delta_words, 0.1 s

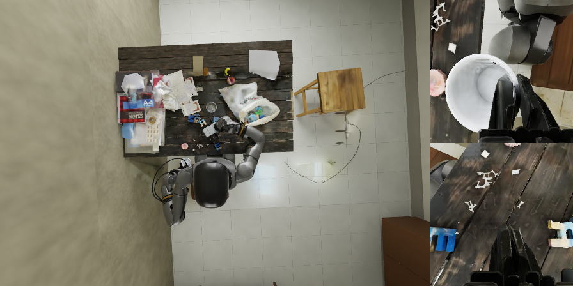R -41 774 56, -52 80 -31, -51 1 86, 0. L -177 796 -159, 41 87 25, 17 20 -97, 7. Camera 849, 0 100 0, 100 0 0

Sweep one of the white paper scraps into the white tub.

R right 0 L right 4 near 5 ccw 1 tipright 1 close 7
